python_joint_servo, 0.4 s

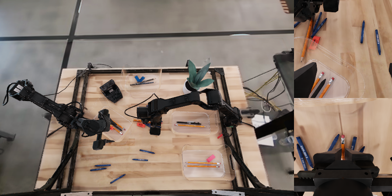R joints -1 131 96 -57 0 7, 6 -34 12, 0 -1 -100, -99 13 0, 7. L joints -28 59 43 -34 -15 -19, -94 185 177, -6 -68 -73, -100 5 3, 79. Camera -307 7 1033, 42 1 -91, -1 -100 -2
right.servo_j([-0.020, 2.287, 1.683, -0.988, -0.002, 0.120])
right.gripper.move(0.007)
left.servo_j([-0.480, 1.038, 0.745, -0.585, -0.260, -0.337])
left.gripper.move(0.079)

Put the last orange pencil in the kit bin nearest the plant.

right.servo_j([-0.020, 2.267, 1.688, -1.014, -0.002, 0.120])
right.gripper.move(0.000)
